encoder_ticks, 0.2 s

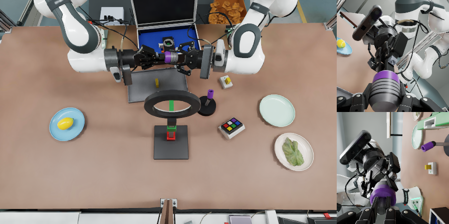R joints 34 1 1 -132 101 114 -43, 370 -18 357, -16 97 -16, 2 -16 -99, 17. L joints -55 4 22 -132 -99 109 89, 365 24 351, -22 -97 -14, -72 6 69, 49. Camera 820 19 943, -33 -1 -94, 0 100 -1
2429,2064,2057,545,3200,3341,1558,17,1419,2089,2297,545,922,3285,3066,49

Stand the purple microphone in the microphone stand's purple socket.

2429,2064,2057,545,3200,3341,1558,0,1419,2089,2297,545,922,3285,3066,9
